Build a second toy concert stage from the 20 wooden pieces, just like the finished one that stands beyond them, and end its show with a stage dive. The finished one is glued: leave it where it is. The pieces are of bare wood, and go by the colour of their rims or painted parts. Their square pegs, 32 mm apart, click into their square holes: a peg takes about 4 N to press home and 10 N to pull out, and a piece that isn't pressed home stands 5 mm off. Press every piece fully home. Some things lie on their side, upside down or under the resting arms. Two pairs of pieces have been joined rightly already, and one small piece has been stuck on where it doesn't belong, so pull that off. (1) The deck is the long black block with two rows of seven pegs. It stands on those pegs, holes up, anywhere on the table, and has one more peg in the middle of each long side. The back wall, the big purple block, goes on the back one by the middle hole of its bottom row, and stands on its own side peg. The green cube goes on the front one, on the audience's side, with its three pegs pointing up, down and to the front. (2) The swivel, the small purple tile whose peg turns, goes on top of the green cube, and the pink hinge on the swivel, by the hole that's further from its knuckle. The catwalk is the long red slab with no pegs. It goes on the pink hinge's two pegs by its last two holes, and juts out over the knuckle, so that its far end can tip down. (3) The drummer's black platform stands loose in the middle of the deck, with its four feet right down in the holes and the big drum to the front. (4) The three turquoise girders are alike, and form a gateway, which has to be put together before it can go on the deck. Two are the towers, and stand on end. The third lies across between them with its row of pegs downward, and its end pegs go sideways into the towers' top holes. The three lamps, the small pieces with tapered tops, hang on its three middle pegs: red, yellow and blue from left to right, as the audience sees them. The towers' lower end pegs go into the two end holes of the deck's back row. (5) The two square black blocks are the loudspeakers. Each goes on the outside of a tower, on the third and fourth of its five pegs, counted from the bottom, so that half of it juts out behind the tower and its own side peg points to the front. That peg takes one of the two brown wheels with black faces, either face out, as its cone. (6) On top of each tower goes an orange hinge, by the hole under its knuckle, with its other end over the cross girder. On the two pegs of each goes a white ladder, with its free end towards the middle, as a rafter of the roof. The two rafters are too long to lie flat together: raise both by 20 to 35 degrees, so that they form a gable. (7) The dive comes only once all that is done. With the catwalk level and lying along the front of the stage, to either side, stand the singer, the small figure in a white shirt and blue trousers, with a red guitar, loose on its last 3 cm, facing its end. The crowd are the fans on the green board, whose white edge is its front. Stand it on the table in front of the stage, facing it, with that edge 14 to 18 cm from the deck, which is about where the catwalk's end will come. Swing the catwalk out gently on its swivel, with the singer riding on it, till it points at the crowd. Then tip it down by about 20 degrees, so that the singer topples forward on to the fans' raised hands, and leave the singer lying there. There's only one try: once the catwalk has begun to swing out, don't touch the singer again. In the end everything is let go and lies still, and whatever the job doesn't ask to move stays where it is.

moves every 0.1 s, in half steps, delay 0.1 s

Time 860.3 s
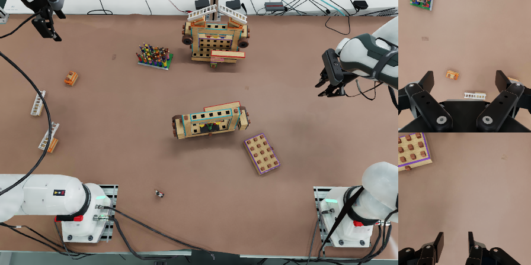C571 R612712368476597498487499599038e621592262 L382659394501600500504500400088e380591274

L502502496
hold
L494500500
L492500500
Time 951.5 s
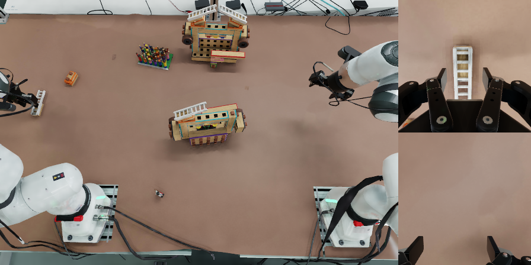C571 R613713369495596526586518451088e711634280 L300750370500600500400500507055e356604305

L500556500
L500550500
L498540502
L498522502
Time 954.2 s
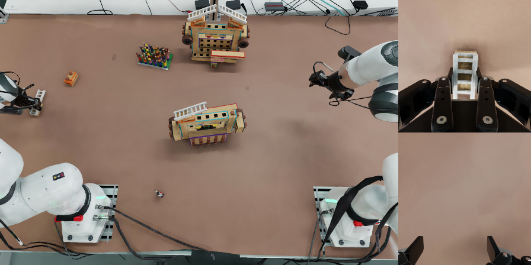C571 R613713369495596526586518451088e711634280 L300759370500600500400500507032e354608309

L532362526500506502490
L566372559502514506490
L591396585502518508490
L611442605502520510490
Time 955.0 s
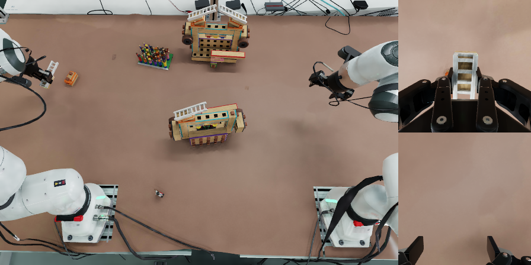C571 R613713369495596526586518451088e711634280 L325735395499600508403497525032e367601303

L557548596500510512490
L526564562500504512490
L504572538498500510490
L490556518498498508490
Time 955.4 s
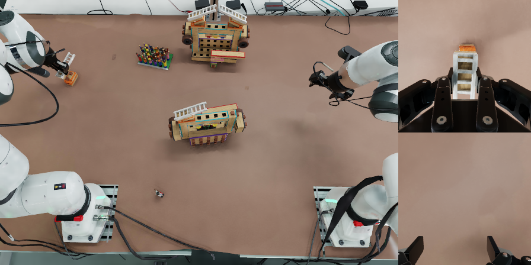C571 R613713369495596526586518451088e711634280 L336741409497600509405494531032e369605311

L486534510498498508490
L488516508498496506490
L488504508500496506490
L490502506500496506490
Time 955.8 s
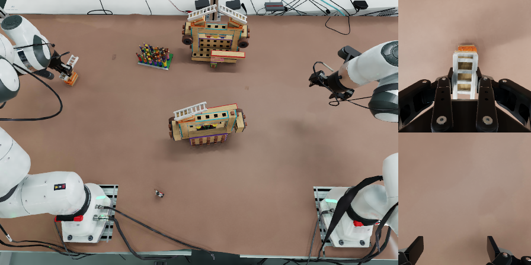C571 R613713369495596526586518451088e711634280 L336745409496600509405494531032e369608315

L490504504498496506490
L490506502498498506490
L492506502
L496506502
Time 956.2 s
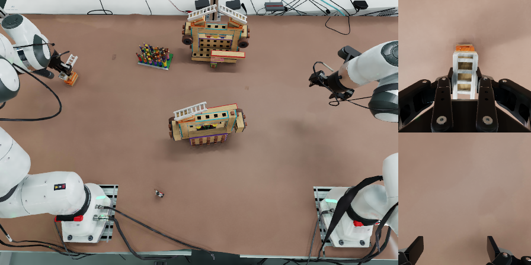C571 R613713369495596526586518451088e711634280 L335745410494599509405492530032e369608315

L498504502
hold
hold
hold
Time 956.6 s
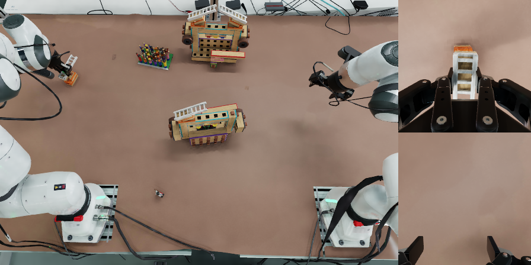C571 R613713369495596526586518451088e711634280 L334746410494599508405491530032e369608316

hold
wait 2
L500506498502498500490
L502510498502496498490
L504516496
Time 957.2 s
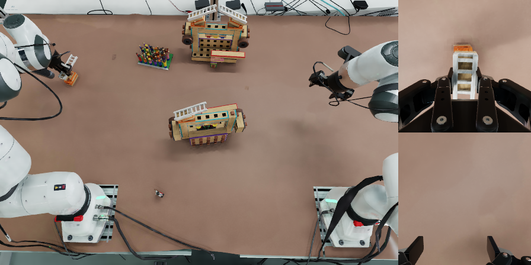C571 R613713369495596526586518451088e711634280 L334746410493599508405491530032e369609316

L504522494502494498490
L504520494502494498490
L506518494
L506514494
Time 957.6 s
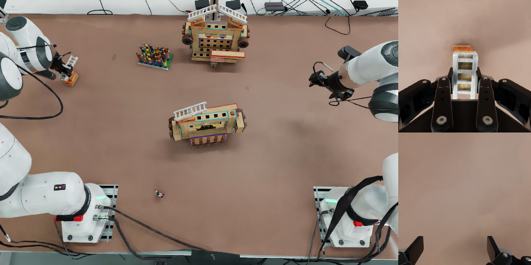C571 R613713369495596526586518451088e711634280 L334748410493599509404491528032e369610317

L506510494
L506506494
L506506494
L506506494
L506506494
L506506494
L506506494
L506506494
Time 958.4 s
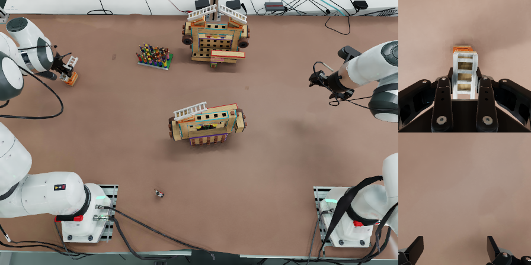C571 R613713369495596526586518451088e711634280 L334749410493599509404491527032e369610317

L506506492
L506506492
L506506492
L506506492
L506506492
L506506492
L506506492
L506506494
L506506496
L504506498
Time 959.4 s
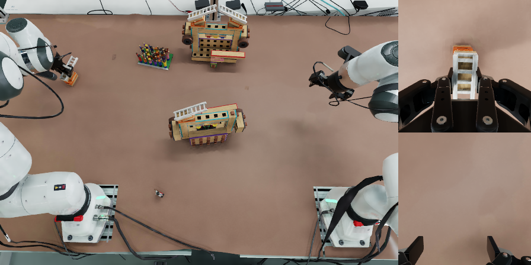C571 R613713369495596526586518451088e711634280 L334749410493599510404491526032e369610318

L502506500
L502506502
L500506504
L500506508
L498506510
L496506512
L496506514
L494506516
L494506516
L494506516
L494506516
L494506516
L496506514
L496506508
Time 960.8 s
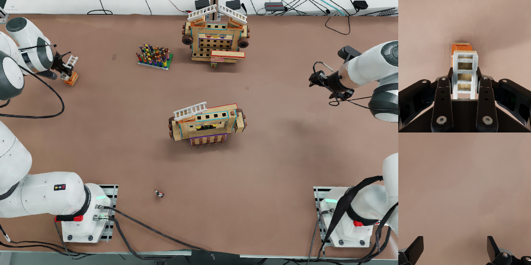C571 R613713369495596526586518451088e711634280 L334749412493599510404491525032e369611318

L498506502
L498506496
L500506494
L500506492
